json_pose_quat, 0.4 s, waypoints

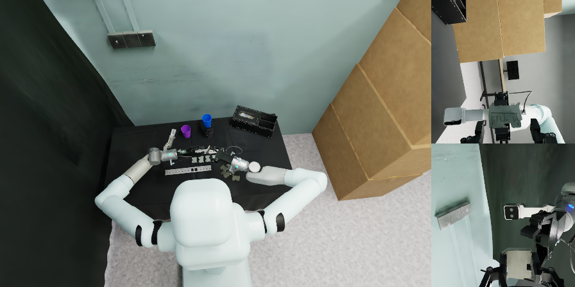R 440 -29 241, 49 87 8, -87 49 -2, 30. L 444 17 252, 8 -99 -6, -7 -7 100, 60. Camera -177 -25 1336, 52 -3 -85, -10 -100 -2
{"right": {"position": [0.440, -0.029, 0.241], "rotation": [0.637, -0.347, 0.584, 0.365], "gripper": 0.030}, "left": {"position": [0.444, 0.017, 0.252], "rotation": [0.683, 0.728, 0.000, 0.054], "gripper": 0.060}}

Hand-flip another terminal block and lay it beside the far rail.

{"right": {"gripper": 0.023}, "left": {"position": [0.450, -0.012, 0.249], "rotation": [0.681, 0.730, -0.006, 0.051], "gripper": 0.059}}
